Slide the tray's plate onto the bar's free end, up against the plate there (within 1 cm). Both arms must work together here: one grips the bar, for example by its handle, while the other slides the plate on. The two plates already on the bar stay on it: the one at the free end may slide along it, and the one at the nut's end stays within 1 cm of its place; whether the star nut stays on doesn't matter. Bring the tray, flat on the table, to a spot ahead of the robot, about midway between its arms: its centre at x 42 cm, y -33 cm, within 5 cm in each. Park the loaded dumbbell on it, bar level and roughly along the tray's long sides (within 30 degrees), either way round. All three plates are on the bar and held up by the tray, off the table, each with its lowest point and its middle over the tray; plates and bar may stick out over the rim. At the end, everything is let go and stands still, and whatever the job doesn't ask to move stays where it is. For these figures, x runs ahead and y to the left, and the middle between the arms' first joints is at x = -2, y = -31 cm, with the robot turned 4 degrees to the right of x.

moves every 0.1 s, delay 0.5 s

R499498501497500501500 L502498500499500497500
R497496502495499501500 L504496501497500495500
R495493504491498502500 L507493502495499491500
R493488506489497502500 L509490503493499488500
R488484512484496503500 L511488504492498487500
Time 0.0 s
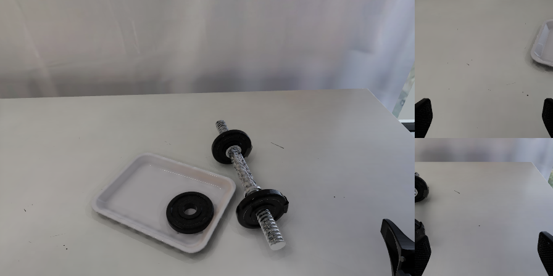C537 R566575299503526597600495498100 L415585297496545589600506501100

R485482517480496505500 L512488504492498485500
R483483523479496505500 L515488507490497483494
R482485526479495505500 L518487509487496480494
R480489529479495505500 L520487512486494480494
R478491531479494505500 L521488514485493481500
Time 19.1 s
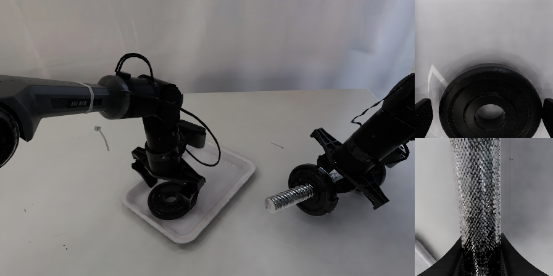C537 R554606342471594518544530415024 L479614347503600503583500444099

hold
hold
hold
hold
L500499500500500500460
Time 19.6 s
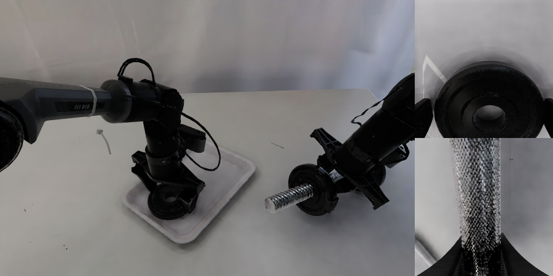C537 R554606342471594518544530415024 L479616346502600502583500444099

L500499500500500500460
L500499500500500500460
L500500501500500500460
L499500501500500500460
L502488503
L505478505
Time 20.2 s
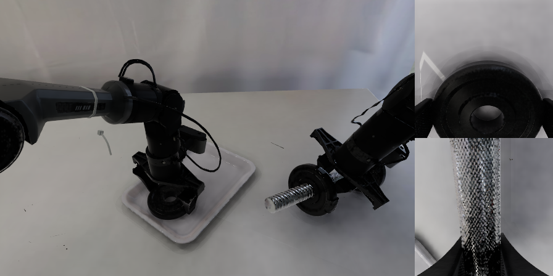C537 R554606342471594518544530415024 L479616346501600501582500443095

L506462507504501496490
L507447508508502492490
L513444503514504488490
L518447499519505486490
L523456495521506484490
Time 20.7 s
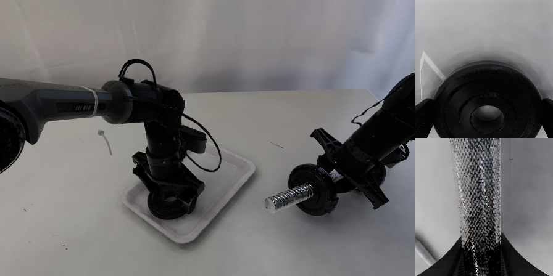C537 R554606342471594518544530415024 L479616346501600501582500443095

L528462495522506483490
L530463495522507482490
L530461496523506481490
L531460497523506481490
L532459498523506480490
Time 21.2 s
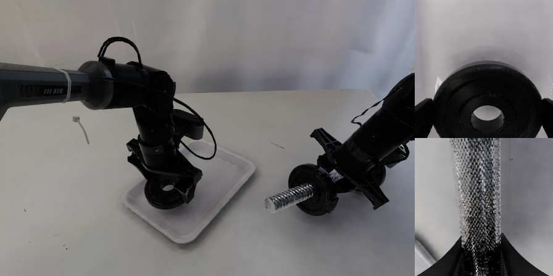C537 R554606342471594518544530415024 L480606344507599510581500441095

L532460498523506479490
L532459498523506479490
L532459498522506479490
L533459498522506478490
L532459497521506477490
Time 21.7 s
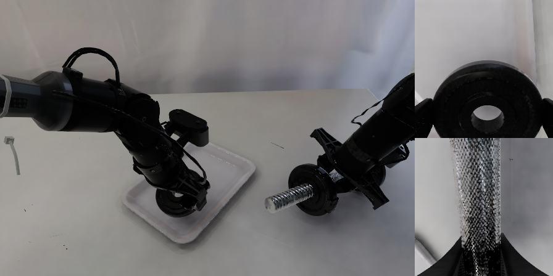C537 R554606342471594518544530415024 L487601337525593528575500433095

L533459496521506477490
L535459493521507475490
L537458490522508473490
L538459487522509472490
L538460485521509472490
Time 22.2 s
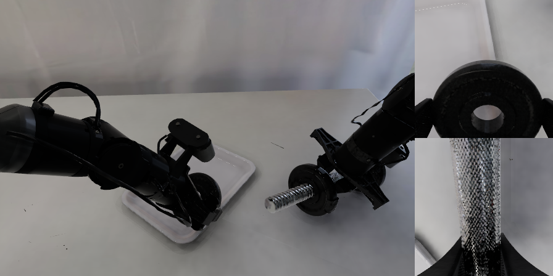C537 R554606342471594518544530415024 L495599331544580542568501427095

L535464485519508474490
L530468487516507476490
L526469490514506479490
L521467497512503482490
L517467503510502484490
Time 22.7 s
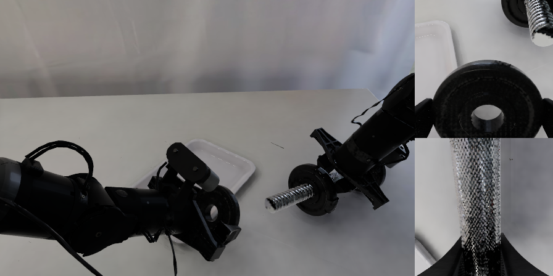C537 R554606342471594518544530415024 L504598323564560548560500420095

L514469506509501486490
L511472508508500487490
L510474508507499488490
L510474508507499488490
L511473508508499488490
